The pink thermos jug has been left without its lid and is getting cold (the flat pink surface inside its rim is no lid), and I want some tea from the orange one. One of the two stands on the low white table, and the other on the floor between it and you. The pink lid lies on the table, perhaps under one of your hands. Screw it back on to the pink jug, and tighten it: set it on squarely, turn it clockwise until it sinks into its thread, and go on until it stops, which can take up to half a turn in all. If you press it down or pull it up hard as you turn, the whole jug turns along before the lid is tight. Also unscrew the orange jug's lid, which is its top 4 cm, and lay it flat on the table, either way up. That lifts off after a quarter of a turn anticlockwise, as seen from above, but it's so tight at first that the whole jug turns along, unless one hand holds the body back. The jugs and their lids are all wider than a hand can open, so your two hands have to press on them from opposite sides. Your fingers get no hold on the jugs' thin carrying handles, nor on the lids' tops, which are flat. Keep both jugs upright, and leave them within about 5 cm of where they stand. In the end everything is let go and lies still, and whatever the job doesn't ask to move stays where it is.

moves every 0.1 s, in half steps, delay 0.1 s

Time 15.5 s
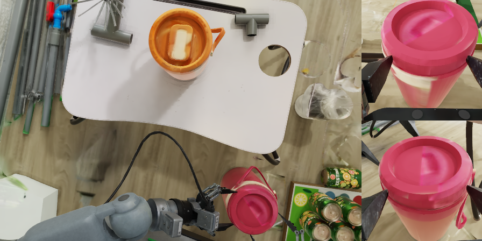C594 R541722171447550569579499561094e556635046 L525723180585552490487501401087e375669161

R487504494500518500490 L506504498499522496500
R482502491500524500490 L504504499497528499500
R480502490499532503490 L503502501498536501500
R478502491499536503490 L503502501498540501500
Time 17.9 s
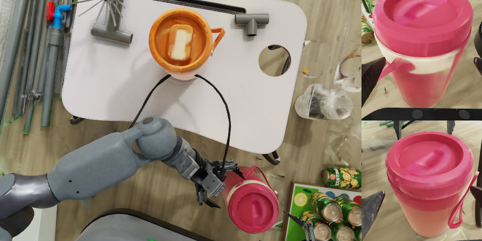C594 R546723170430550551559499581101e580633060 L523727186565550443434500425101e393671192

R501500515500478500500 L504508505
R502498518500478500500 L507508502
R502500512500484500500 L505508503
R503500509500494500500 L502506506
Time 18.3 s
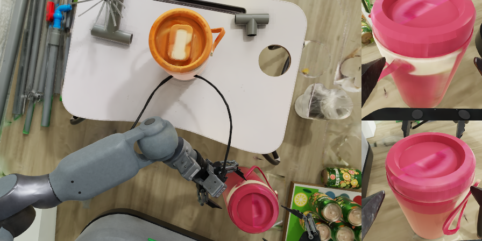C594 R546722172424550541547499588101e585636067 L524728186565550443434500425101e394672192

L499504509
L499502509
L499502509
L499502509
L498502507
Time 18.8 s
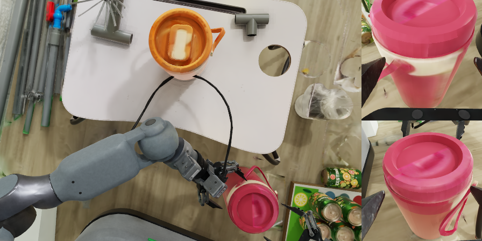C594 R546723173423550540546499589101e586637069 L525728186565550443434500425101e394672192

L499502504
hold
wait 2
R494500506500500500495 L510500499500500500494
R487500513500500500495 L523502494500500500494
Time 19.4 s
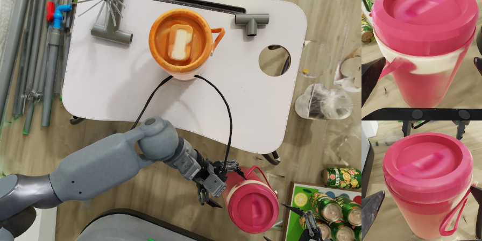C594 R546723173423550540546500589101e586637069 L525729186565550443434500424100e395672192

R489498512502500499488 L522498490500500500490
R492498507502498499490 L511498490500502500493
R495500504500498500491 L504498494500500500493
R496500501500500500494 L506498494500500500493
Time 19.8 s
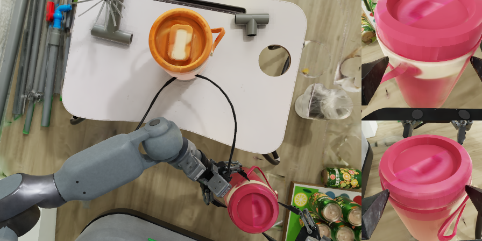C594 R545722175423550540546500589091e586638069 L527729186565551444434500424095e396673192

R496500499500506500495 L507498496499500498494
R494500500500512500495 L507498496499500498504
R492498496502520499505 L506498494
R492498496503524501500 L506498494
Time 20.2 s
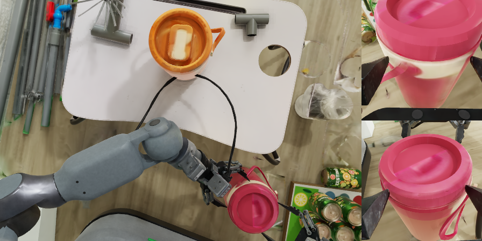C594 R544723174426550545552500586091e583636065 L527729186565551444434500425094e396673192

R490496495501532502500 L506498494
R487498494500536500500 L506498494
R487496494502538499500 L506498494
R485494494502538499500 L504498494
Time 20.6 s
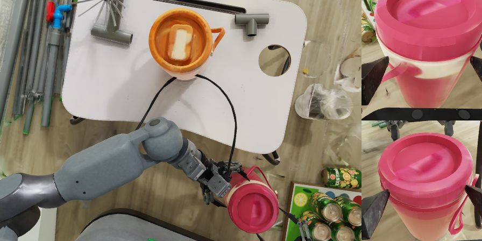C594 R543723172437550559568500573091e575633056 L527729186565551444434500424094e396673192

R485494494503538501500 L504498492
R486492496503536501500 L504498492
R486492496502536499500 L504498492
R484492497502536499500 L504498492
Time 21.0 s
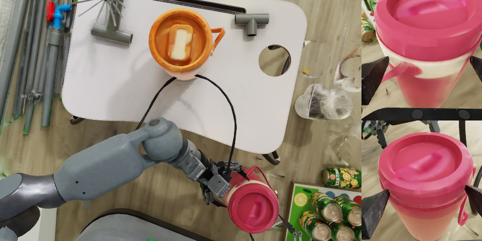C594 R541724170458550575587499549090e556630045 L527729186565551444435500424094e396673192

R485490499501538502500 L504498492
R483490499501538502500 L504498492
R489490504503522501500 L504498492
R487490505503520501500 L504498492
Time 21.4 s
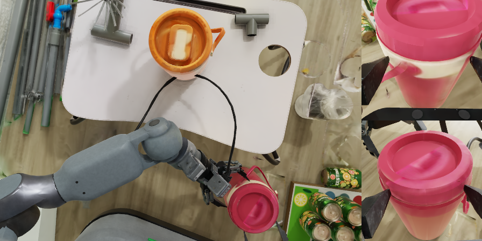C594 R539724169476551583596500527088e540627039 L527729186565551444435500424094e396673192

R487490505504528499500 L504498492
R487490505503522501500 L503498490
R487490506503522501500 L503498490
R487490506502530499500 L503498490
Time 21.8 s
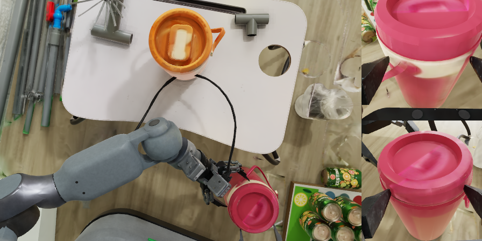C594 R538724169491551586599499511088e529626037 L527729186565551444435500424093e396673192

R487490506503522501500 L503498490
R492488507503506501500e504494499 L503498490
R496490508e520496497 L503498490
R496490508 L503498490
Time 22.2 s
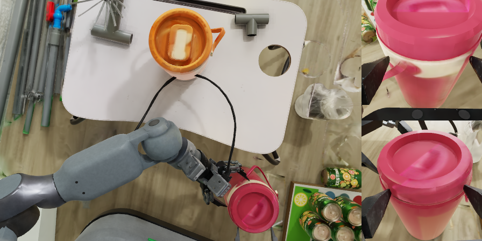C594 R537724169499551586600499501088e523625037 L527729186565551444435500424093e396673192

R496490508 L503498490
R496490508 L503498490
R496490508 L503498490
R496490508 L503498490
R496490508 L503498490
R498490507 L503498490
R498490507 L503498490
R496490508 L503498490
R496490508 L503498490
R497492505 L503498490
R497492505 L503498490
R497492505 L503498490
R497492505504500499514 L501498491499502498514
R497492503502500499514 L501498491499502498508
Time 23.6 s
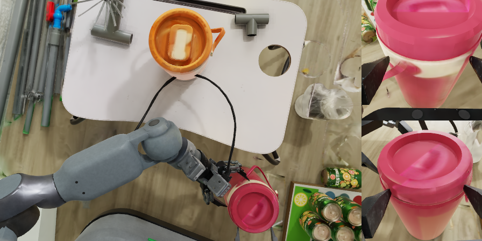C594 R536723169499551586600499501089e524625037 L527729186565551444435500424094e396673192

R497498492500500500511e520490497 L499498492498502501507
R503506478e525482494
R512512468496484499500
R524514466496468499500
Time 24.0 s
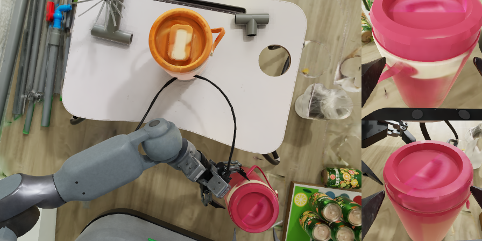C594 R535720169494548587600501507101e531623037 L527729185565551443434500425100e396673192

R538514476497462497500
R536516488497462497500
R535514499496462495500
R538514500496462495500
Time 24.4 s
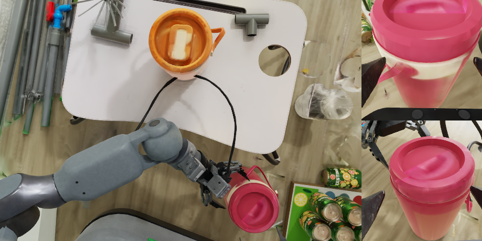C594 R538721167469548582594500535101e551622040 L527729185565551443434500425100e396673192

R537512502499462496500
R537512504499462496500
R534512512497464497500
R530512519497464497500
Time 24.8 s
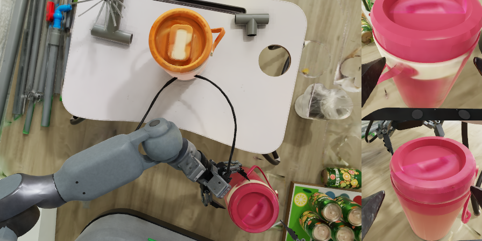C594 R541721168449548571581500558101e567624048 L527729185565551443434500425101e396673192

R513512521499480496494 L503500501500500500494
R503512520499496496494 L505500503500500500494
R494512506497502499487 L504500501500500500490
R501506508497502499490 L503502497500500500492
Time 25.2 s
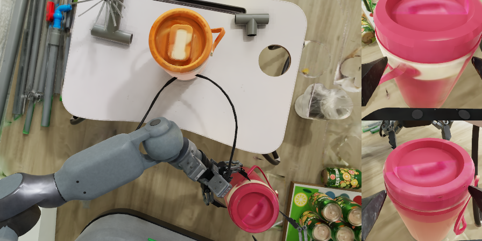C594 R542721172441549564573499569096e577627055 L527729186565551443434500425097e396673192

R499506503497502499490 L503502495500500500492
R498506501498500501492 L503502495500500500492
R497506499498506501492 L503502495500500500492
R495506497498512501492 L503502495
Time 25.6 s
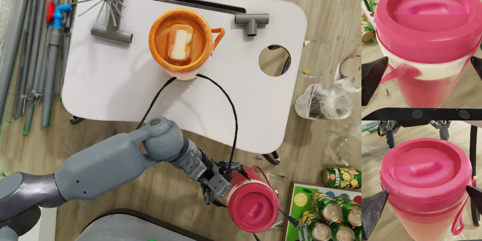C594 R542721173441549564573499568093e577627055 L527729186565551444434500425096e397673192

R492506494498522501490 L502502493
R491506492498528501490 L502502493
R500500500500500500493 L500500500
R500500500500500500494
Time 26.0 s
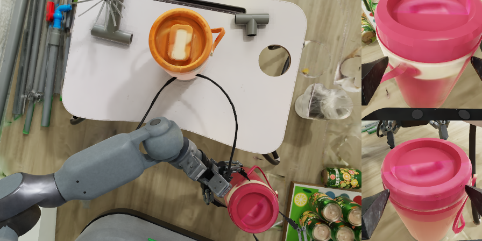C594 R543721172441550564573499568089e576626054 L527729186565551444434500425095e397673192

R497500497
R508498504 L499500498500500500504
R507498502
R507500502500502500506
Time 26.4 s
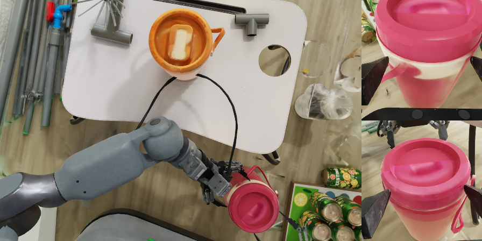C594 R543721172441549564574500567089e576626054 L527729186565551443434500425095e396673192

R505500503
R505500503
R505500503500504500500
R504500501500508500500
R502502499500512500500
R500502500500516500500
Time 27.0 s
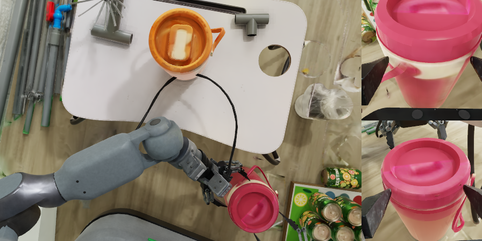C594 R543721171444549566576500565088e574626052 L527729186565551444434500425095e396673192

R499502498500520500500
R497502499500522500500
R496502499500524500500
R495500497500528500500
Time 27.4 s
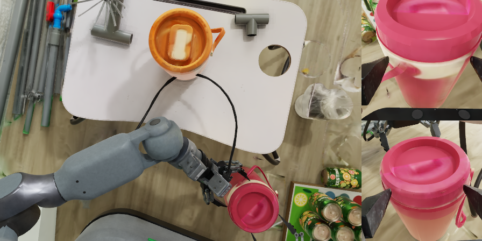C594 R542722171454549574585500553088e566625047 L527729186565551444434500425094e396673192

R493498498500528500500
R490496501502528499500
R491496503502516499500
R493494504 L503500495
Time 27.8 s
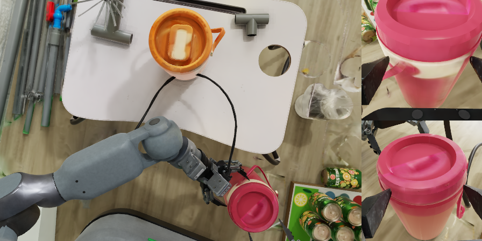C594 R541722170468550580593500538087e556624042 L527729187565552444434500424094e396672192

R499494504 L503500495
R499496504 L503500495
R499496504 L503500495
R499496504 L503500495
R499496504 L503500495
R499496504 L503500495
R499496504 L503500495
R501496504 L503500495
R499496504 L503500495
R499496504 L503500495
R499496504 L503500495
R503496497502500499516 L496500501500500500514
R507496489502500499516 L490500508500500500508
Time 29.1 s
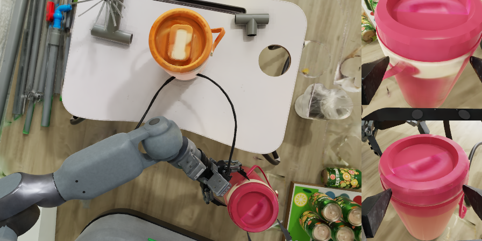C594 R540721170467549581592499538089e555623041 L527729187565551444434500424094e396672192

R508488485498504501512 L484484510500500500506
R506486481494506500500 L482472517
R501466489493508498500 L482450521
R497456497492510496500 L479438524503498501500
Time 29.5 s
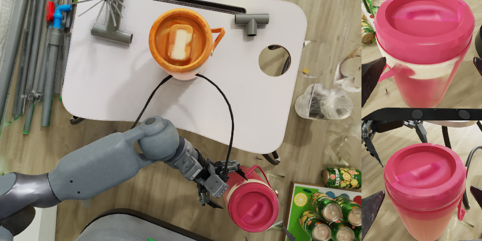C594 R541717169469549581593500536101e554620040 L524724187565551443434499425100e393671193

R489454512493510498500 L478432529505496503500
R487460525493508498500 L477432527505496503500
R488472538495506497500 L477430525
R486480545495506497500 L477430527
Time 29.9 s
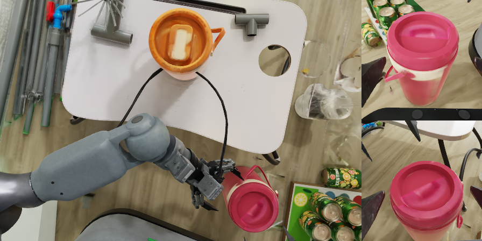C594 R538707174475553581596500529101e551617039 L519709190565552444435499424100e387666195

R484490552496506499500 L476432529504498501500
R483492554 L477432531505496503500
R484498554497504499500 L477432531505496503500
R486500551 L479432530
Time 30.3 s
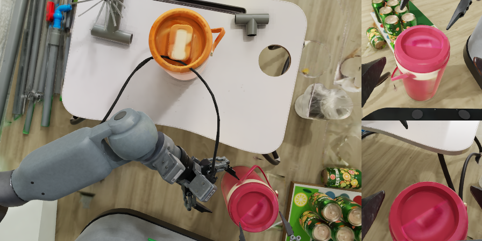C594 R535704185478555581597500526101e552626041 L515695194565553446436499423100e382661199

R484498552497504499500 L477434533e474458530
R484498552 L478434535505496503500e473454532
R482494553497504499500 L477438537506496504500
R482494553 L478434535
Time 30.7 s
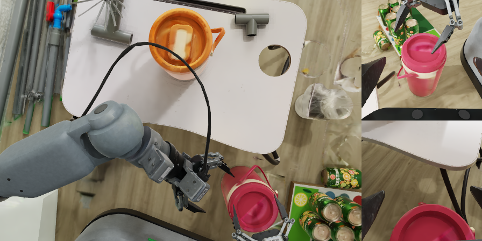C594 R531703195480556581597500524101e553637047 L511684198565554447437499422100e379655203

R480490553497504499500 L478436541504496501500
R482490553 L477438544505496503500e476448529
R479488551497504499500 L477438546505496503500e477440533
R481488551 L477442550505496503500
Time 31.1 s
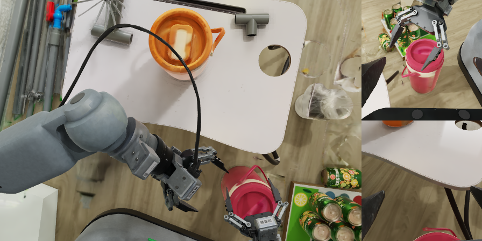C594 R527699207483557580598500521101e553652057 L506669205565556448438499421100e375647208

R477486550497502499500e505560559 L476444548
R479486549497504499500e566540577 L477444556505494503500
R476484548 L479446562505494503500e484440527
R477486546497500497500 L478446560e482434527
